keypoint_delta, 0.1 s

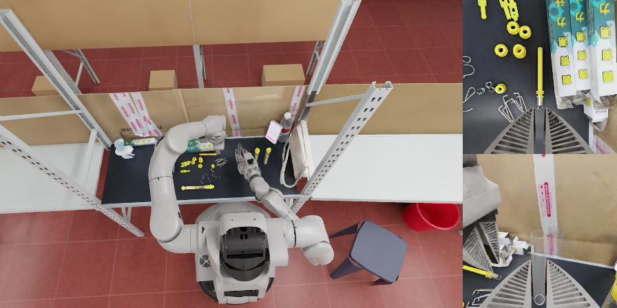R 48 1346 726, -28 42 86, 95 0 31, 20. L -71 1390 749, 0 99 11, 0 -11 99, 15. Camera 1453, 0 89 46, 100 0 0

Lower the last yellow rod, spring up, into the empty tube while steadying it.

R514502484506502501497502498 L501506501500500496500500505
